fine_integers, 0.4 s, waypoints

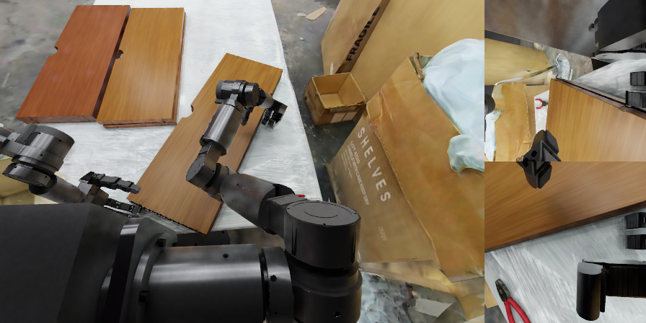R 533 -396 81, -33 50 -80, -18 80 57, 123, tips -61 -28 152, -100 -166 147, -77 -188 143, -6 -90 62. L 201 28 110, 4 -97 -22, -42 18 -89, 122, tips -61 50 146, -91 187 128, -71 215 121, -11 105 32. Camera 27 -297 758, 44 -4 -90, -4 -100 2
53282,-39616,8133,3918,-27197,-8295,12303,-6061,-2766,15196,-10043,-16616,14671,-7739,-18843,14255,-583,-8969,6242,20123,2824,11011,5223,-22239,17934,12239,-6121,5037,14569,-9142,18651,12768,-7104,21475,12124,-1108,10481,3231

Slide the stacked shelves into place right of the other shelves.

53288,-39548,8161,3925,-27196,-8323,12397,-6069,-2915,15180,-9996,-16550,14680,-7855,-19012,14216,-571,-8998,6342,21355,2322,11079,5480,-22277,18284,12416,-6074,5148,14530,-9155,18672,12762,-7134,21522,12101,-1106,10481,3238
